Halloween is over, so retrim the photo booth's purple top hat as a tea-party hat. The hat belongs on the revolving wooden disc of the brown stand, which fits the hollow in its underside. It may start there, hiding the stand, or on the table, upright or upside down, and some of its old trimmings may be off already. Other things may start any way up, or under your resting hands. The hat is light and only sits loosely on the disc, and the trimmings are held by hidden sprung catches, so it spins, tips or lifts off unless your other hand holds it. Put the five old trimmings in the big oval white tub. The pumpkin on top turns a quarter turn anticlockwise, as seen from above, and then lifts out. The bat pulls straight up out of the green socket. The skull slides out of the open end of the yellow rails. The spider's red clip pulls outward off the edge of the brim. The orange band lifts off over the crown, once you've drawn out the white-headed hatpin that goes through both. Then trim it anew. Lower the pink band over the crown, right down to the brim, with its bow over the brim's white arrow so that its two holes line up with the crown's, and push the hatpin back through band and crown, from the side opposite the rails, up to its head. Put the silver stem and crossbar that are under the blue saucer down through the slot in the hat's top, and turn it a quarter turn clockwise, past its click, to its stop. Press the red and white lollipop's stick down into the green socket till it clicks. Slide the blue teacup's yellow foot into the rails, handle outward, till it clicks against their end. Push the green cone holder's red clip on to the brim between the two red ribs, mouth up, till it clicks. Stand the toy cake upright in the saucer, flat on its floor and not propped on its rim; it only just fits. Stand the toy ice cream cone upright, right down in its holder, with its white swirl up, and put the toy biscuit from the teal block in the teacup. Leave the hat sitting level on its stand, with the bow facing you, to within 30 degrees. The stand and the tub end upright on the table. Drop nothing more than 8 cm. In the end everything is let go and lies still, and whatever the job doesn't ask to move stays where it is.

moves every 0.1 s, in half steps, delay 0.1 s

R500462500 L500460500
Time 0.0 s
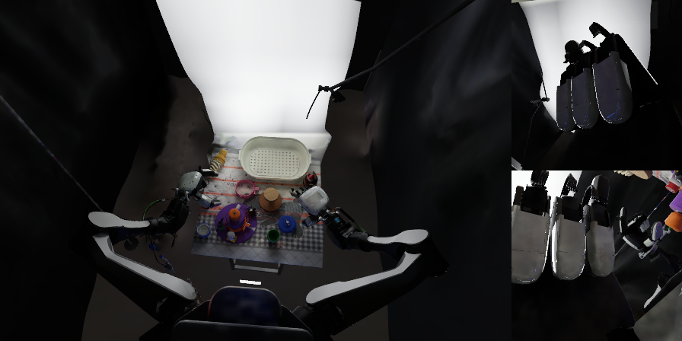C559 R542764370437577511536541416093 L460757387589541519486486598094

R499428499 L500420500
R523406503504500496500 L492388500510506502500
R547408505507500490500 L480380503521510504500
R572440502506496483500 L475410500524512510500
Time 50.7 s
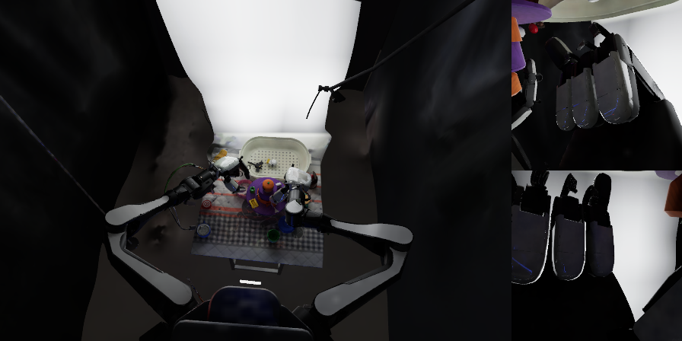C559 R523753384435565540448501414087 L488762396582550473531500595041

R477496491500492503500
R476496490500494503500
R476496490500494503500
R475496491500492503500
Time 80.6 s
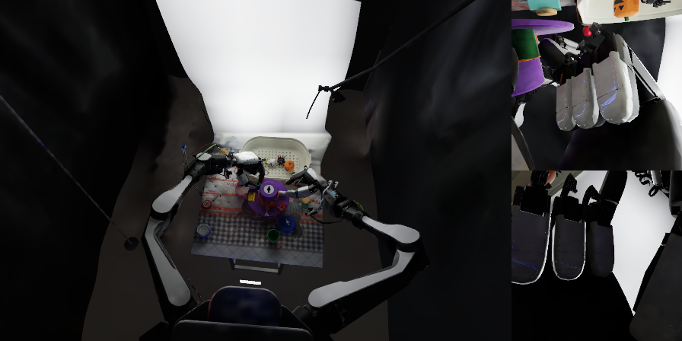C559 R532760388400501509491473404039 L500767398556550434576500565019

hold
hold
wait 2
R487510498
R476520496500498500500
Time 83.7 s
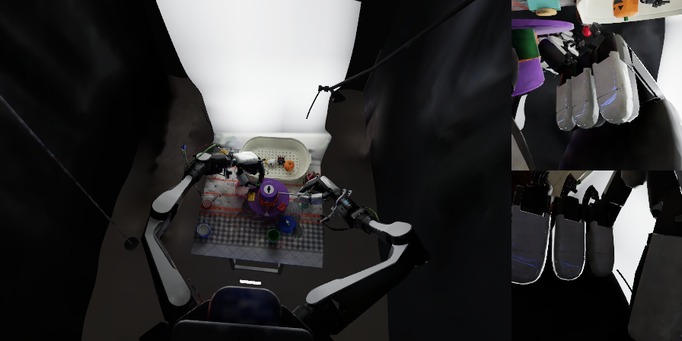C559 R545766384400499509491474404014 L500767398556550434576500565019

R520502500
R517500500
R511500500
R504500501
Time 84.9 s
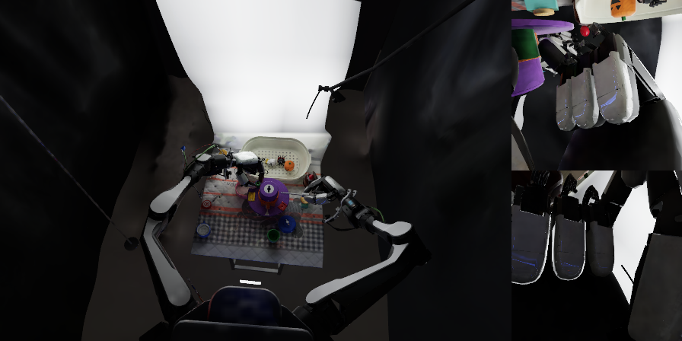C559 R550765384401499512489473404014 L500767398559550436574499567019

R552478502500510492491 L490500493499484501490
R550496499499506487491 L490500493500486500490
R547504499499504487491 L490500493500486500490
R540504500500504489491 L492500494499488501490
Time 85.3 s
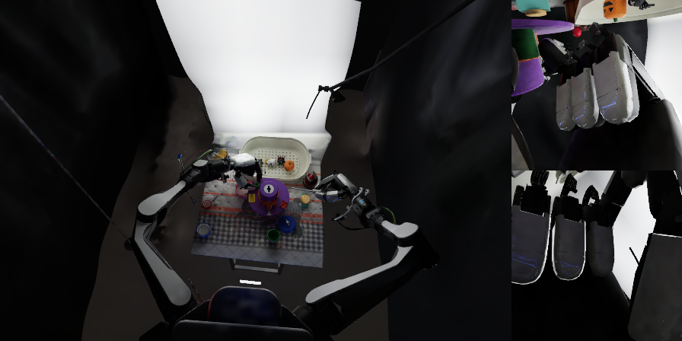C559 R560760384402503518482474405014 L499767397565550443567499575019

R531504500500504492491 L493500496499492501490
R525500500501502493491 L494500494499492501490
R523498500503502494491 L494500494499490499490
R520498500503500494491 L494500494499490499490
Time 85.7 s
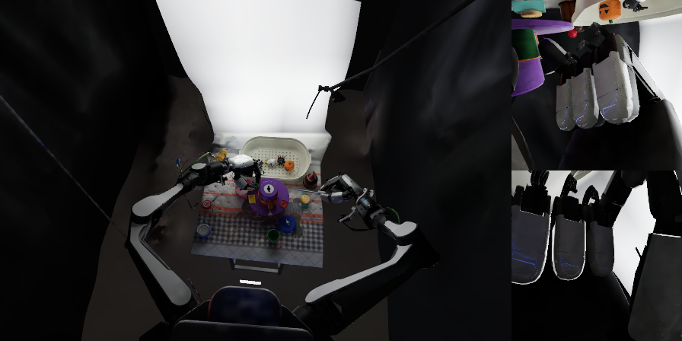C559 R565762384402508519479474406014 L498767396568550447562499578019

R520498500500500494491 L494500494497490500490
R518498502500500494491 L494500494499492501490
R520498500503502494491 L494500494500492500490
R514498500 L496500496500494500490
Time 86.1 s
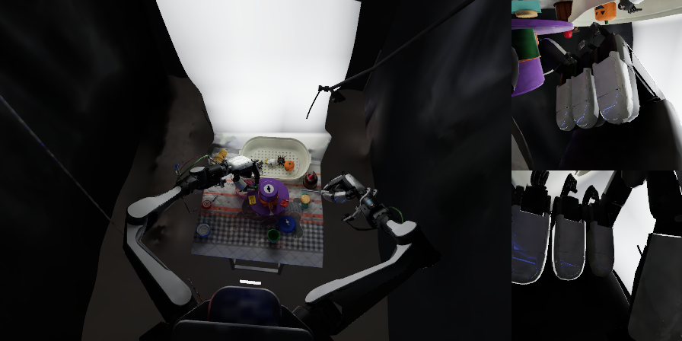C559 R568762384403511520478476406014 L497767395571550451557499582019

R507498499 L497500494
hold
hold
hold
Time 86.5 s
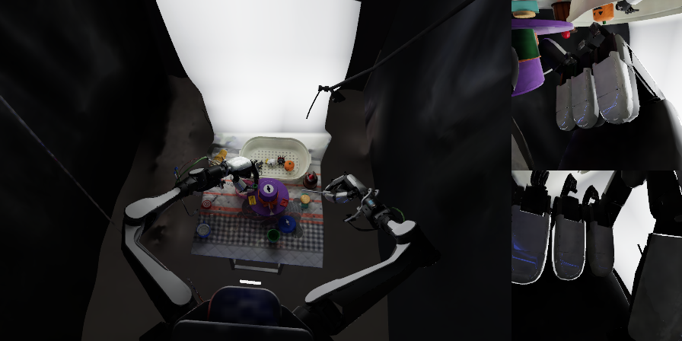C559 R569762384403512520477476405014 L497767395572550452555500583019

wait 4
L501500499500500500525
L501498499500500500525
L479484513500500500518
L457470528500500500511
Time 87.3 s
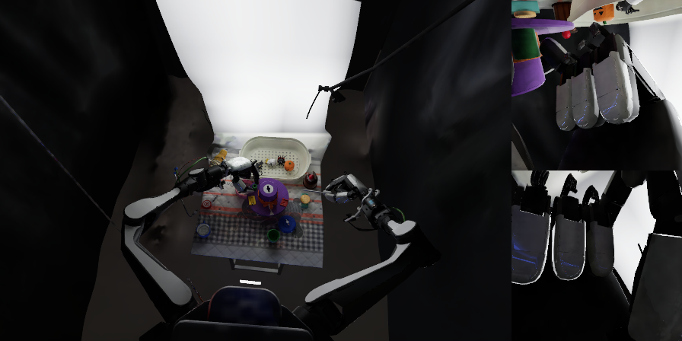C559 R569761384403512520477477405014 L497767394572550451556500583026

L447446535508500500508
L446428536514500500506
L466402505528510500505
L485388479542518500500
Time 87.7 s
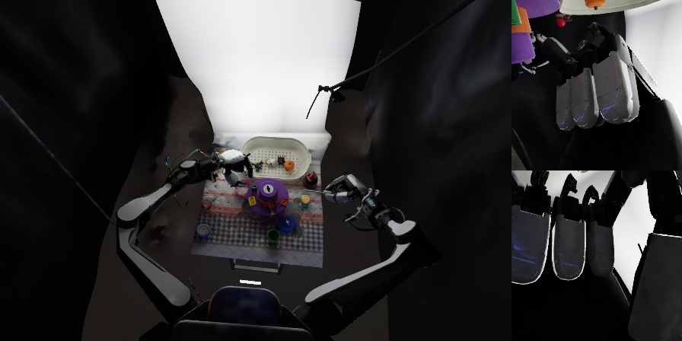C559 R569761384403512520477477405014 L489757398570553452558497581031

L508390445549524502500
L521404427554526506500
L533430420555524510500
L542448423555524513500
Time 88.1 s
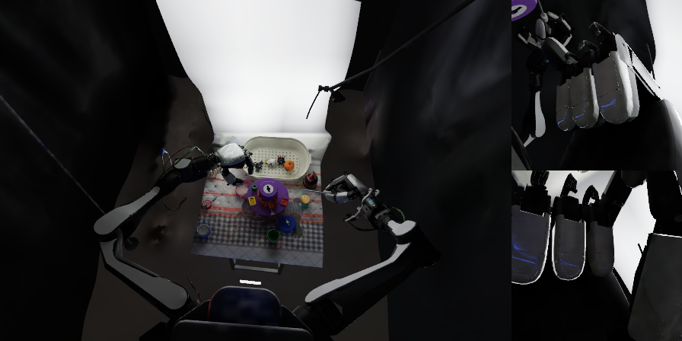C559 R569761384403512520477477405014 L490739389560571464571474566031

L550476428554522518500
L559492434554520520500
L567518443551518526500
L573536448551516529500
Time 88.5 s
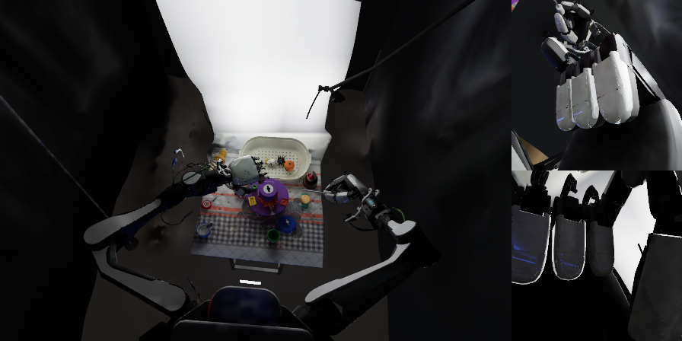C559 R569761384403512520477477405014 L499736378545589488583463542031

L573562460545512534500
L570584460538510539500
L555590468536506543500
L544588471536504546500
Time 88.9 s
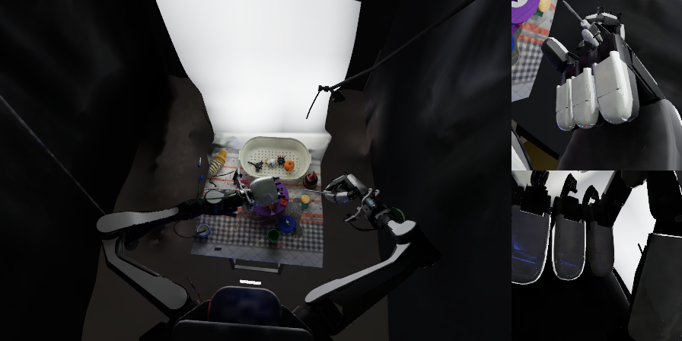C559 R569761384403512520477477405014 L508748374520596519593475527031

L531568469531504540500
L524548465525506534500
L520516466525508526500
L517496466524510519500
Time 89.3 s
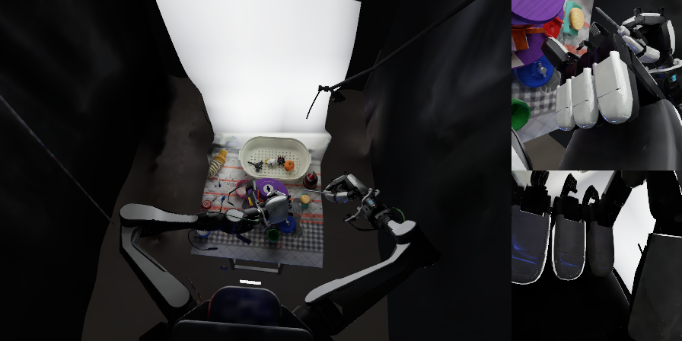C559 R569761384403512520477477405014 L512759371495591542598496521031

L513492476514508509500
L509498486
L504500496
hold
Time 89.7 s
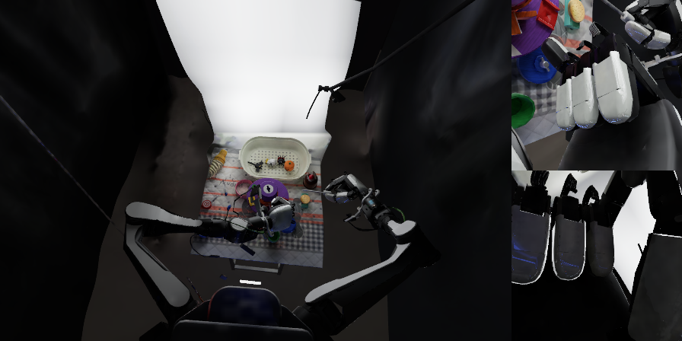C559 R569761384403512520477477405014 L513758367492586550599500517031

hold
hold
hold
hold
hold
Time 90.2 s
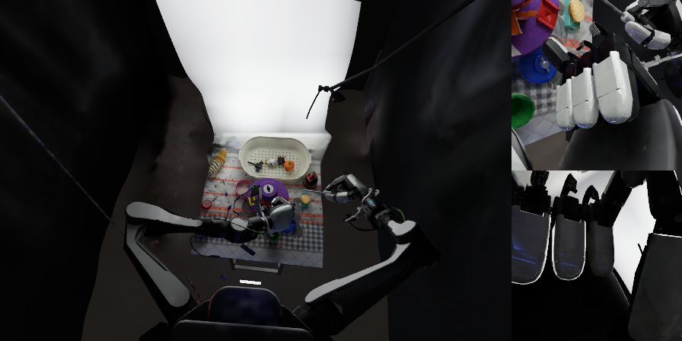C559 R569761384403512520477477405014 L514758367492586550599500517031

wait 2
L501514510500494500500
L503530520499488501500
L501538521500490503500
L500538520500494503500
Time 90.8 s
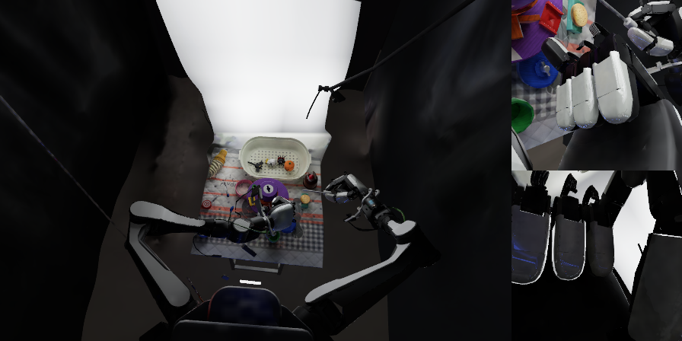C559 R569761384403512520477477405014 L514761369490587549598500521031

L500534517
L498532516
L498518510499500501467
L499508504499500501467
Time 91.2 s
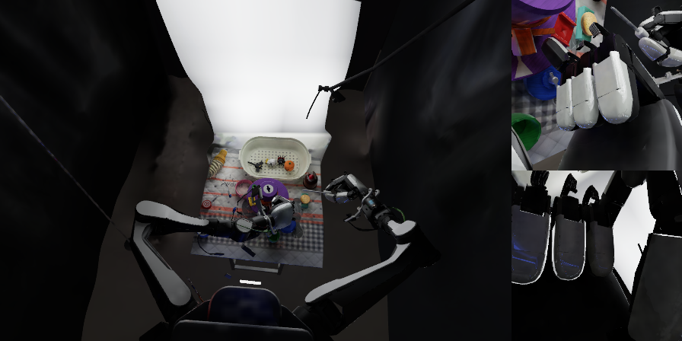C559 R569761384403512520477477405014 L514767372488587548597501523027

L499502501500500500480
L499502501500500500491
L500500503500500500491
L499502501500500500491
